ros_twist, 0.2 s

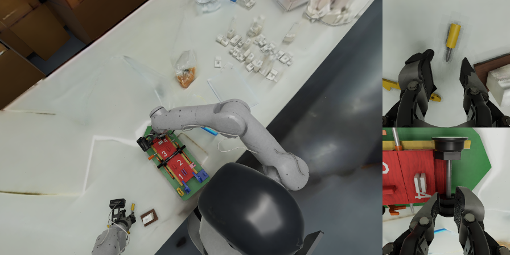R 537 -43 131, 17 19 -97, 98 -13 14, 19. L 366 345 47, 24 -23 -94, -64 -77 3, 31. Camera 209 44 1186, 20 -22 -95, -74 -68 0

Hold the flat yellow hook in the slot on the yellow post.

right_twist: {linear: {x: 0.000, y: 0.000, z: 0.000}, angular: {x: 0.00, y: 0.00, z: 0.00}}
right_gripper: {position: 0.020}
left_twist: {linear: {x: -0.053, y: 0.080, z: 0.010}, angular: {x: 0.07, y: 0.25, z: 1.17}}
left_gripper: {position: 0.032}
